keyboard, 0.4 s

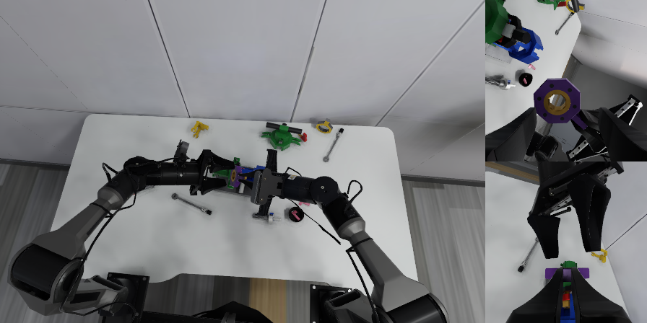R 0 695 239, -79 51 34, 16 -36 92, 8. L -50 708 256, 91 40 13, 34 -88 35, 70. Camera 958, -1 92 38, 100 1 0

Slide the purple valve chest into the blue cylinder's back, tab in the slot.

R> f1 x8 L> a9 r5 s1
